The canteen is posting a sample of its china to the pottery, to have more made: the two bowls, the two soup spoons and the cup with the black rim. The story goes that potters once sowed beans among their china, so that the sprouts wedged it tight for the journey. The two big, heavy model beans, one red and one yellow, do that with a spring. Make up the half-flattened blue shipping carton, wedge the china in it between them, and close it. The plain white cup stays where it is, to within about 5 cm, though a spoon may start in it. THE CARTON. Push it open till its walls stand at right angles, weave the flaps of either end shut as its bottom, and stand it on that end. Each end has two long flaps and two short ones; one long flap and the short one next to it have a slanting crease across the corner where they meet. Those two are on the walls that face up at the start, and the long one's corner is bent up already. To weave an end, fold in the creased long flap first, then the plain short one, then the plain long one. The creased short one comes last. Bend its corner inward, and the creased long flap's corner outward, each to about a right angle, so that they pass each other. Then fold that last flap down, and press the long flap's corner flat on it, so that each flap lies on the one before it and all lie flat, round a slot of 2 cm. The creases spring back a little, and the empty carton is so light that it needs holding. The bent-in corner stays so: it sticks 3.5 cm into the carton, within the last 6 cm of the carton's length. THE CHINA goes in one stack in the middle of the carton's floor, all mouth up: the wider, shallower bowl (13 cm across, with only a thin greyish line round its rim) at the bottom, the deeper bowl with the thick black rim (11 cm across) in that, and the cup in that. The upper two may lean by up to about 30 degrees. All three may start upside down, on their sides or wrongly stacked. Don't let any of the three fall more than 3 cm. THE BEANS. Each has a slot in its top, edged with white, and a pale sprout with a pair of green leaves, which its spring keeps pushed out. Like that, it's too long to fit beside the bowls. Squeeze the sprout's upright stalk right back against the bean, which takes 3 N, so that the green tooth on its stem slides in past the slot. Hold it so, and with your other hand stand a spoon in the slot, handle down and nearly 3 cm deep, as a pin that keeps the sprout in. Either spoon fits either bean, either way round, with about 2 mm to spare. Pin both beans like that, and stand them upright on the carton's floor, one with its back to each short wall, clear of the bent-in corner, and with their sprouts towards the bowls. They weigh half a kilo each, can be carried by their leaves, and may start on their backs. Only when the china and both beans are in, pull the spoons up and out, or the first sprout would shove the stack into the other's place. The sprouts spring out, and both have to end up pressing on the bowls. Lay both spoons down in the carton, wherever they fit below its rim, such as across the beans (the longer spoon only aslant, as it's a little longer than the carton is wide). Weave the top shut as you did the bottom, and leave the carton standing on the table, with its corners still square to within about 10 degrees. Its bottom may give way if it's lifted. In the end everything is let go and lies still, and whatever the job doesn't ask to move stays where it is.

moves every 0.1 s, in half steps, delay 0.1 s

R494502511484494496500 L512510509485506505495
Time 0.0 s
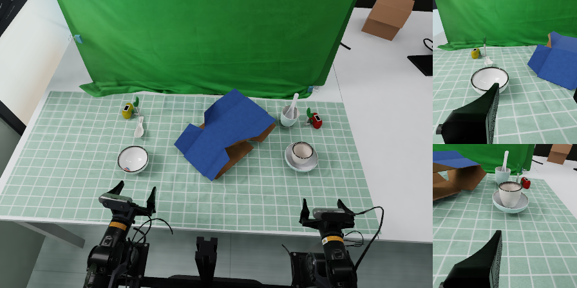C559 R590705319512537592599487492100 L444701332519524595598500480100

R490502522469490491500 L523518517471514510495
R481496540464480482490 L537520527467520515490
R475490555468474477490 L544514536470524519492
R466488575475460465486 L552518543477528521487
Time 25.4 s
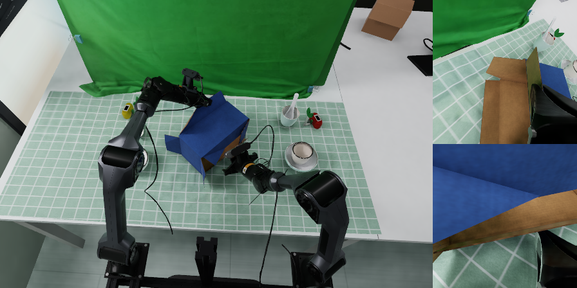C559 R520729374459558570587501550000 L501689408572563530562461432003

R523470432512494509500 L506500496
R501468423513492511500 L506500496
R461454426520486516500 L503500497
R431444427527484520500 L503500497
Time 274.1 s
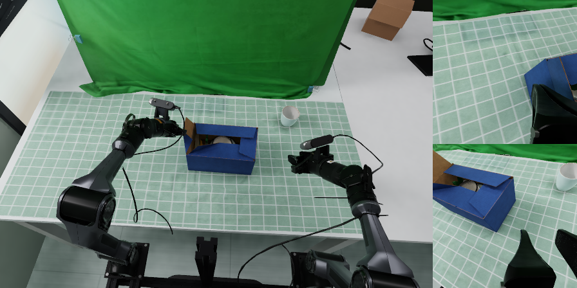C559 R570690352465567565592514535039 L472698386534577555592486463000

L560480510
L564472507
L564474507
L565488503
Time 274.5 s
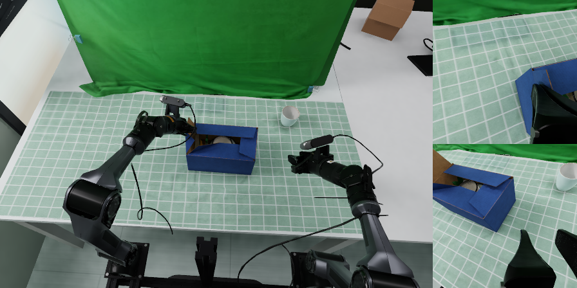C559 R570690352465567565592514535039 L482695388534576556592487462000

L564500500
L560516499
L556528497500502500500
L548538497
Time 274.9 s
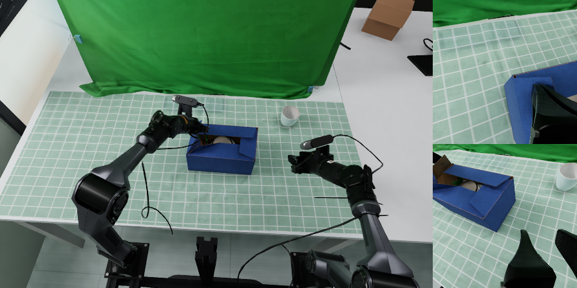C559 R570690352465567565592514535039 L491698388533577555592487463000

L542546496
L527536495
L517528494
L506476472505500498500
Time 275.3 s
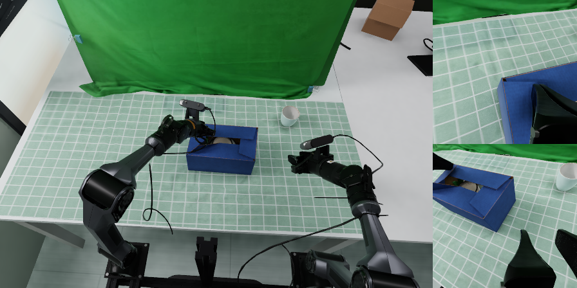C559 R570690352465567565592514535039 L495701388534575557592487463000

L498430452512500492500
L493408421512500490500
L487398403513498488500
L482434382505498491500
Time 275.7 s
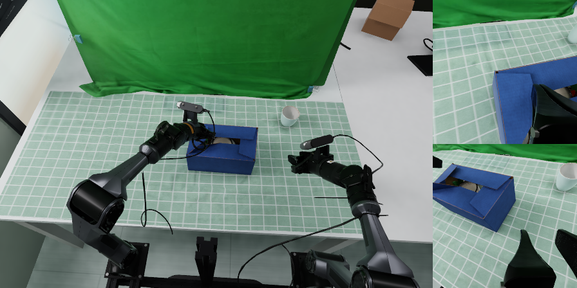C559 R570690352465567565592514535039 L495689378538569562591483462000

L478472368500498496500
L483536391486496508500
L487584420477494517500
L492580476481496516500
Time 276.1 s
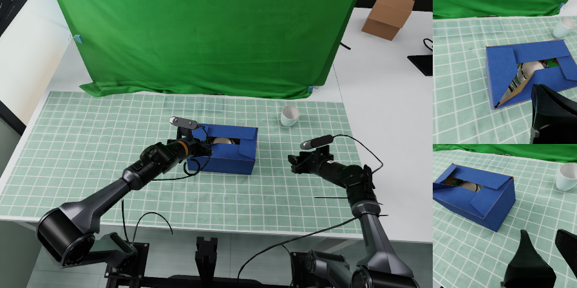C559 R570690352465567565592514535039 L492691360537572559592482465000

L495558513490498509500
L492530544498500506500
L484512560
L485502569
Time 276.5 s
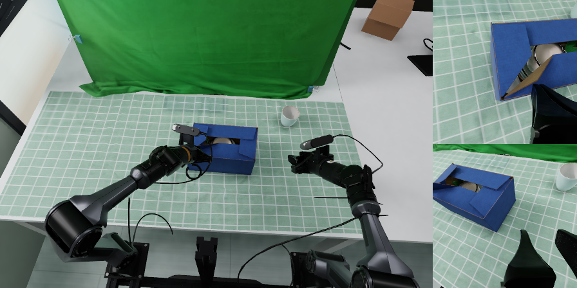C559 R570690352465567565592514535039 L490699364532577555593485467000

L490498573
L493516564
L494532551
L497526531
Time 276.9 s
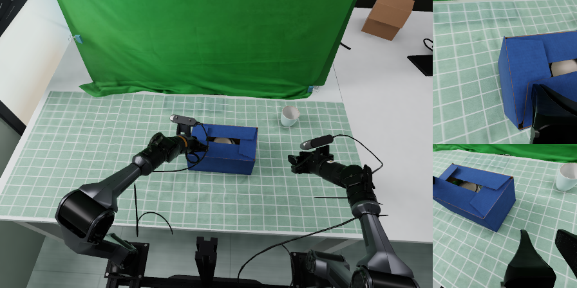C559 R570690352465567565592514535039 L488702374533576555593484466000

L498516518
L492470497
L487430482
L489436483
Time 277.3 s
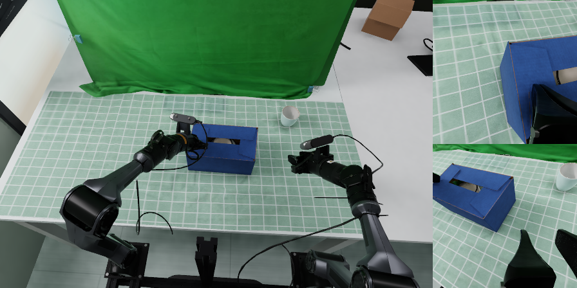C559 R570690352465567565592514535039 L488701375533577555593485466000

L493454489
L497478497
L499488497
L499488497
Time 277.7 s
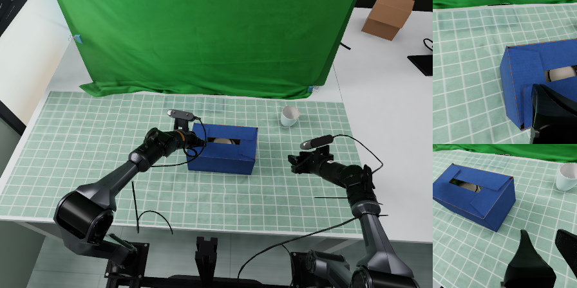C559 R570690352465567565592514535039 L487696374533577555593484466000

L498486499
L500486500
L500486500
L498486499
L500486500
L500486500
L498488499
L498488499
L470464476505510504518
L443442453507520509518
L415444430508526514524
L405460416503528514515
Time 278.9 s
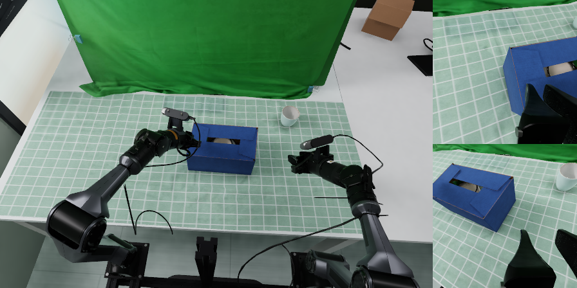C559 R570690352465567565592514535039 L479689369535575556590489459024

L401476410504524512516
L402482406507520509510
L404480407514508507500
L406478410521500506500
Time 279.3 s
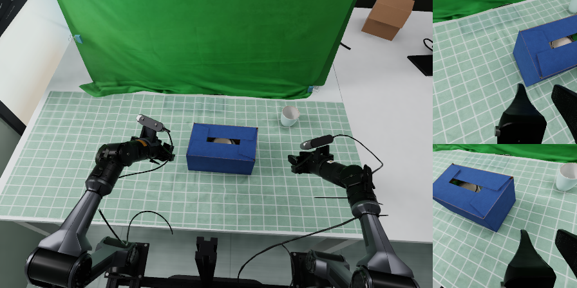C559 R570690352465567565592514535039 L461684356536574557587496450040

L440484437516498504500
L478494466508502503500
L501500485
L503502491
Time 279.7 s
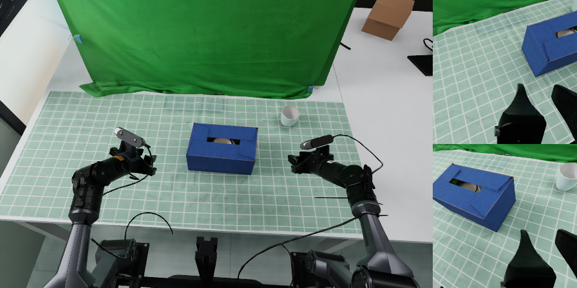C559 R570690352465567565592514535039 L453682349533570563588501452040

L503500491
L505500491
L505500491
L505500491
L505500491
L503500491
L503500492
L502500494
L501500496
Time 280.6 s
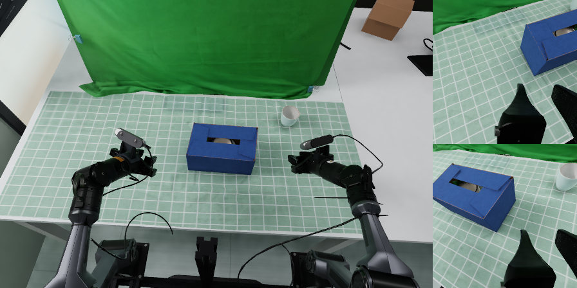C559 R570690352465567565592514535039 L453682348534571562587501451040

hold
hold
hold
hold
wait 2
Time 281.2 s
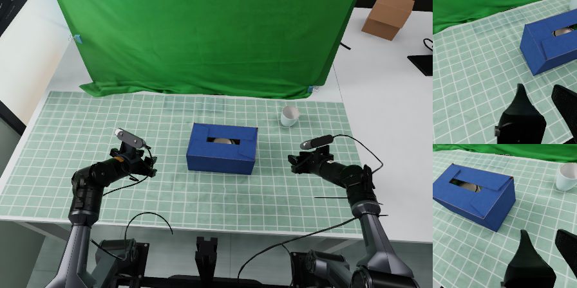C559 R570690352465567565592514535039 L453682348534571562587501451040

hold
hold
hold
hold
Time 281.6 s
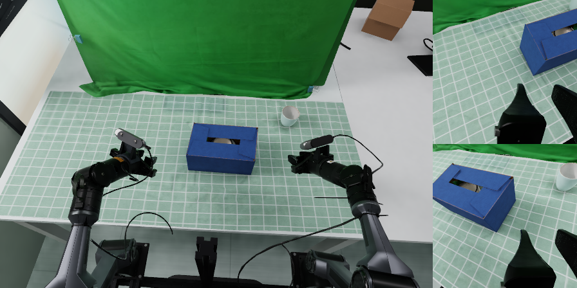C559 R570690352465567565592514535039 L453682348534571562587501451040

hold
hold
hold
hold
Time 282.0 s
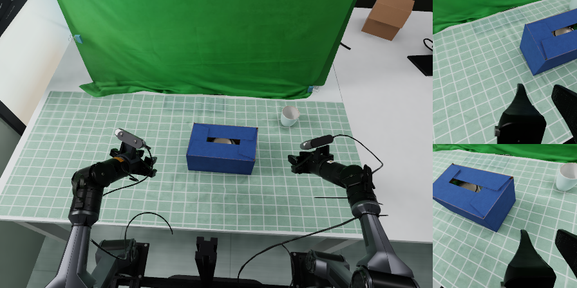C559 R570690352465567565592514535039 L453682348534571562587501451040

hold
hold
hold
hold
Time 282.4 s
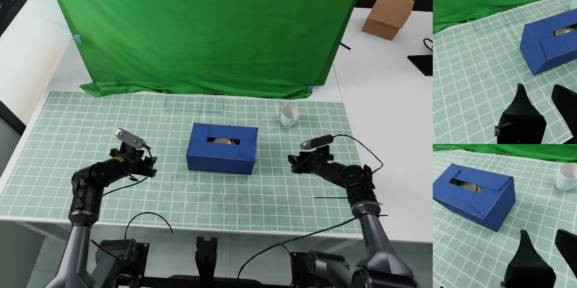C559 R570690352465567565592514535039 L453682348534571562587501451040

done
